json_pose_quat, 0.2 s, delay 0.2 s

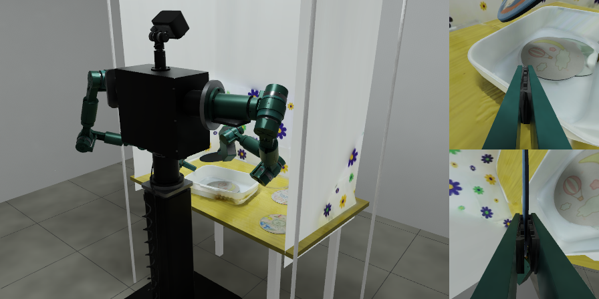R 426 130 222, 39 69 -62, -37 -50 -78, 5. L 397 297 97, 61 -62 -49, -72 -70 -1, 0. Camera -992 -1085 917, 72 60 -34, 64 -77 0
{"right": {"position": [0.426, 0.130, 0.222], "rotation": [0.427, -0.860, 0.264, -0.093], "gripper": 0.005}, "left": {"position": [0.397, 0.297, 0.097], "rotation": [0.194, 0.793, -0.338, 0.468], "gripper": 0.000}}

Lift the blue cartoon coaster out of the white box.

{"right": {"position": [0.425, 0.093, 0.220], "rotation": [0.479, -0.796, 0.347, -0.128], "gripper": 0.000}, "left": {"position": [0.396, 0.298, 0.094], "rotation": [0.194, 0.798, -0.339, 0.459]}}
